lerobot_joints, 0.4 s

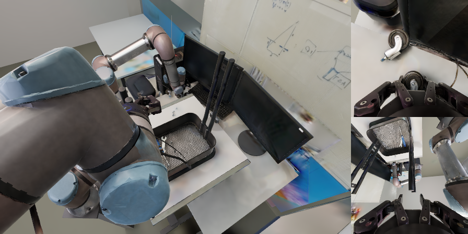R joints 56 -92 60 -2 -57 -159, 313 -197 590, -27 85 -46, -95 -30 0, 55. L joints 116 -17 95 -168 -89 65, 472 699 -360, 0 0 -100, 63 78 0, 61. Camera 438 -502 941, -1 58 -81, 100 2 0
{"right_j1.pos": 56.2, "right_j2.pos": -92.1, "right_j3.pos": 60.3, "right_j4.pos": -1.7, "right_j5.pos": -56.9, "right_j6.pos": -159.5, "right_grip.pos": 63, "left_j1.pos": 116.0, "left_j2.pos": -16.9, "left_j3.pos": 94.9, "left_j4.pos": -167.8, "left_j5.pos": -89.5, "left_j6.pos": 65.2, "left_grip.pos": 70}

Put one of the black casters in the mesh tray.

{"right_j1.pos": 56.2, "right_j2.pos": -92.1, "right_j3.pos": 60.3, "right_j4.pos": -1.7, "right_j5.pos": -56.9, "right_j6.pos": -159.5, "right_grip.pos": 63, "left_j1.pos": 116.0, "left_j2.pos": -18.9, "left_j3.pos": 96.1, "left_j4.pos": -167.0, "left_j5.pos": -89.5, "left_j6.pos": 65.2, "left_grip.pos": 24}
